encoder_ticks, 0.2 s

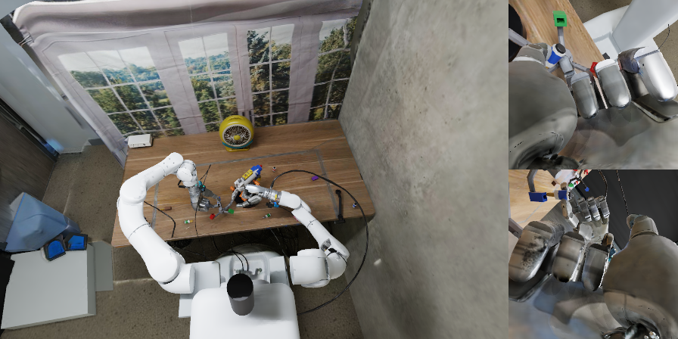R joints -44 -40 -34 -90 22 39 37, 400 28 232, -48 85 -24, -85 -51 -12, 29, tips -37 -146 238, -35 -184 238, -11 -149 138, 8 -150 135, 27 -154 126. L joints -47 43 129 -81 -169 66 48, 446 125 136, -15 -86 -49, -53 49 -70, 13, tips -50 156 230, -49 177 230, -27 152 133, -6 155 129, 17 164 122. Camera -182 -35 1406, 55 -3 -84, -7 -100 -1
1543,1594,1656,1028,2295,2495,2470,29,-37,-146,238,-35,-184,238,-11,-149,138,8,-150,135,27,-154,126,1508,2534,3515,1129,128,2794,2597,13,-50,156,230,-49,177,230,-27,152,133,-6,155,129,17,164,122

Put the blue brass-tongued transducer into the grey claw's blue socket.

1543,1594,1656,1028,2295,2495,2470,32,-37,-147,238,-35,-183,238,-11,-149,138,8,-150,135,27,-154,126,1496,2527,3527,1130,134,2792,2584,0,-50,155,230,-49,177,230,-27,152,133,-6,155,129,17,164,122
